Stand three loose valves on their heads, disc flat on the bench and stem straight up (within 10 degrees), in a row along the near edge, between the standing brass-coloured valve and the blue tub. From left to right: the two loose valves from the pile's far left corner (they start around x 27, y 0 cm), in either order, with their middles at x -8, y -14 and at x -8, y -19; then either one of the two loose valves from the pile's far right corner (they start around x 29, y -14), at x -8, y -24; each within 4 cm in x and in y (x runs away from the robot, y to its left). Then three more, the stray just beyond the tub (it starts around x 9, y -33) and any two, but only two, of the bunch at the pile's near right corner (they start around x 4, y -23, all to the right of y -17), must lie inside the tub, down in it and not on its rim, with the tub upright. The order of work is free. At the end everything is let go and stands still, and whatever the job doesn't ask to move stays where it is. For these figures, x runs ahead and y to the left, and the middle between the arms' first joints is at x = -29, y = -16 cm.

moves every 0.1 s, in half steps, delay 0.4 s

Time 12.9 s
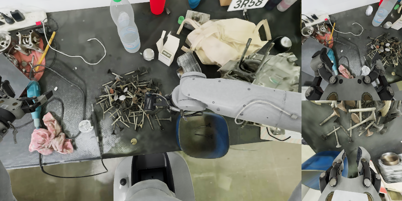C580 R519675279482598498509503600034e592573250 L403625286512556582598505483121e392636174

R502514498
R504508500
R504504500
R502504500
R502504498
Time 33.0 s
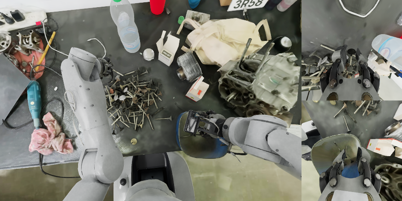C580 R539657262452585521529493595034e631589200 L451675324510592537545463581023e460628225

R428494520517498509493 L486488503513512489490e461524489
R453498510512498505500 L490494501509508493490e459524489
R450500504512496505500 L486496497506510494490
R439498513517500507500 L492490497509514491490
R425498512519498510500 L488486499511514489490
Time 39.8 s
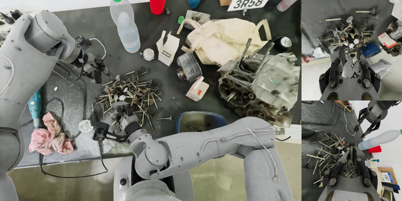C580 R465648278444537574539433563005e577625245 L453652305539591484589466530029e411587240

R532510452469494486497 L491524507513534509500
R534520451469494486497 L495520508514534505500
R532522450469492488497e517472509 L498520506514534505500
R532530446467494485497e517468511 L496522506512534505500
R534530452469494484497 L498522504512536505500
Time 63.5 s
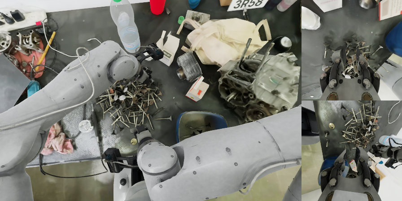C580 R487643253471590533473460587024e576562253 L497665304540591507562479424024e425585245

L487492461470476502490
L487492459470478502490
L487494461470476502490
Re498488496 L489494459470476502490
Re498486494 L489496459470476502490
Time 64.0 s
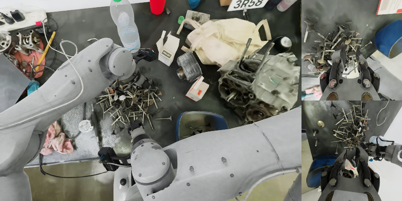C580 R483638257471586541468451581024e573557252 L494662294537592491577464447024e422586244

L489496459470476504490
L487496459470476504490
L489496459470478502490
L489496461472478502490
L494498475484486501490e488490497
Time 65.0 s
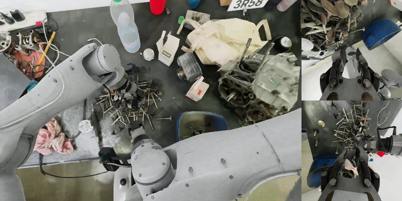C580 R484639257471587541468451581024e572556251 L490659276544582463589454503024e415588242

L497500486490494501490
L495500486490492499490
L495500488490492499490e494490498
L497500488490492501490e496488500
L493502489492494503490
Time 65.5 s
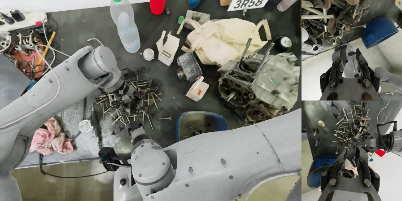C580 R484639257471587541468451581024e572556251 L488658272546578458588456517024e413588241

L497502492494496502490
L496502496
L500502498
hold
hold
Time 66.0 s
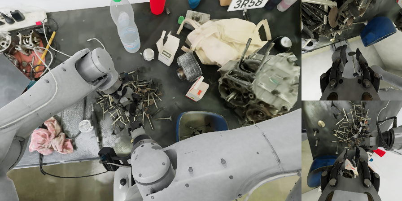C580 R484639257471587541468451581024e572556251 L487658270549574454587459526024e411587240

hold
R501516512498500502500
R502532524496500502500
R506538529
R504536524
R503526514
R504516506
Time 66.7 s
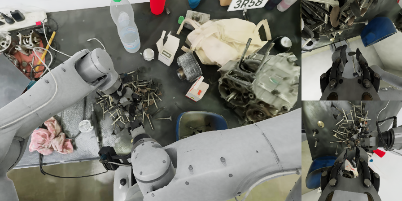C580 R484641259470587540468451581024e572557251 L487658269549574454587459527024e411587240

R502506502498500500477 Le502486502
R500504502498500500477 Le502486502
R500502502500500500487 L496502504
L498502502
hold
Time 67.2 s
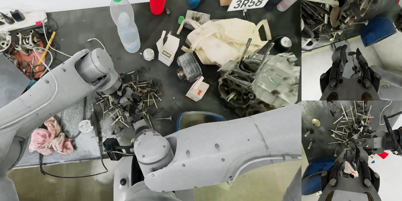C580 R484646262471587539468452582014e573560253 L487658269550573453587458527024e411587240

hold
L500500500502500500522
L500500500502500500522
L500500500500500500519
hold
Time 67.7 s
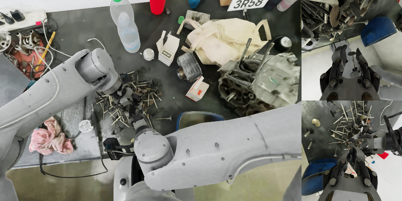C580 R484647262471587539468452582005e573560253 L487658269549574454587459527024e412586241

hold
hold
hold
R503486484496500502497 L485482517
R508472469494500502497 L469466536
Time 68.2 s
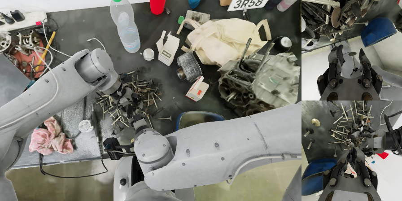C580 R484647263471587539468452582005e574560253 L487658269549574454587459527044e412585241

R521494460486500503497 L460456549
R533524458478500502497 L463452543
R537538463478502500497 L469458536
R539540463478504502497 L482478521
R541542459474502502497 L494496506
R539540463476502502497 Le508482503
R537538463478504502497e549542490 Le510480503
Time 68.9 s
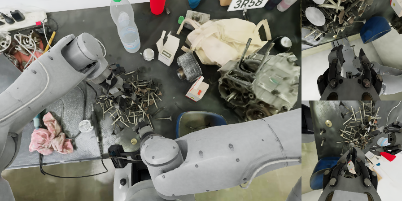C580 R489648254470591529468462587005e580562252 L480649277549574453587459527044e413581241

R541542457474504502497 L496502502
R539540461476502502497
R539540465478504502497
R537538463478504500497
R535536465478502500497
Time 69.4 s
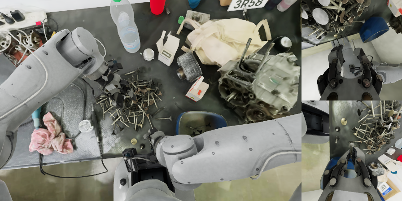C580 R499659243468594508470482594005e592570249 L478647279549574454587459526044e414578242

R522522478486502501497 Le510482503
R513524489492502501497 Le512480503
R504526494 L498502502
R506528494
R504522496
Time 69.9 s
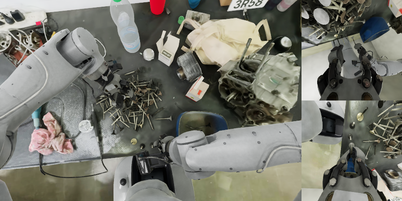C580 R507667235467594494472497596005e600577246 L478647278549574454587458527044e414577242

R502518496496502500497
R500514498
R502514498
R502514496 Le510486501
R502514496 Le510484503
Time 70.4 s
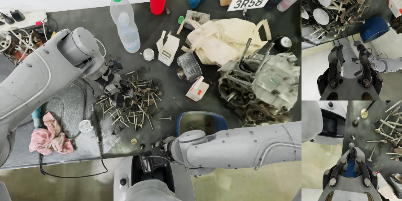C580 R508673234467594491473499596005e601580246 L478647278549574454587459527044e416575242

R500510498 L496502502
R500506498
hold
hold
hold
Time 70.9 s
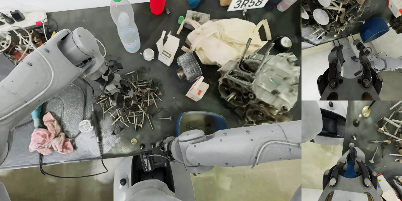C580 R509676234467594490473500596005e601582246 L478647279549574454587459526044e417574242

hold
hold
hold
hold
R500504500
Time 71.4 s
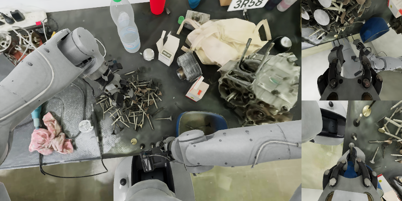C580 R509676233467594490473500596005e601582246 L478647279549574454587459527044e417574242

R500508500
R500508500
R500506500
R500504500
R500504500
R502504500498500500521
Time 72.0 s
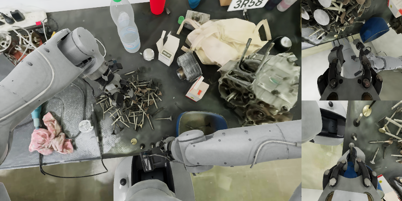C580 R508677233467594490473500596005e601582246 L478647279549574454587459527044e417573242

R502504500498500500521
R502504500500500498516
hold
hold
hold
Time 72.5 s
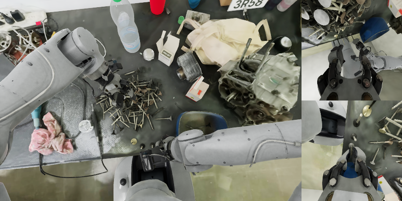C580 R508677234466594490473500596015e601583246 L478647279549574454587459527044e417573242

hold
R500488500
R500476500
R498446504
R498424504
R495400508
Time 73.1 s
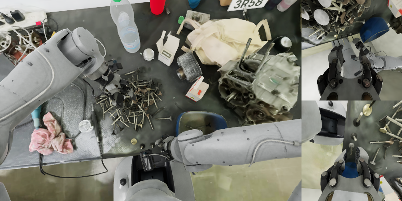C580 R509678233467594490473501596024e601582246 L478647279549574454587459527044e417573242

R497388508
R497428512
R497474512e509496491
R500496504
hold
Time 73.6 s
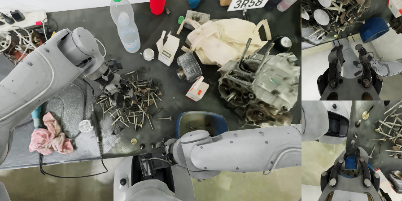C580 R509659232468594488473503596024e604576243 L478647279549574454587459527044e417573242

hold
hold
hold
hold
hold
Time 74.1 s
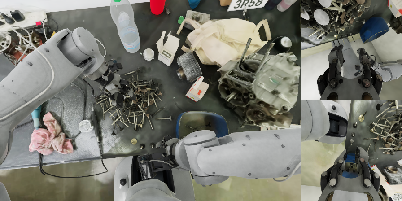C580 R508655234467594490473500596024e605573241 L478647279549574454587459527044e417573242

hold
hold
hold
hold
hold
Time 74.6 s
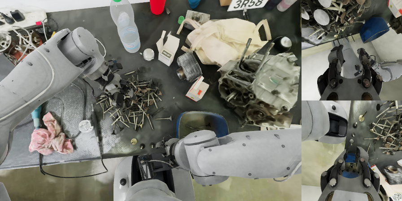C580 R508655234467594490473500596024e605573241 L478647279549574454587459527044e417573242

hold
hold
hold
hold
hold
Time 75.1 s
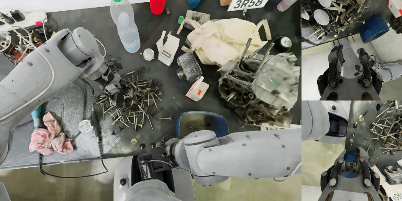C580 R508655234467594490473500596024e605573241 L478647279549574454587459527044e417573242

done
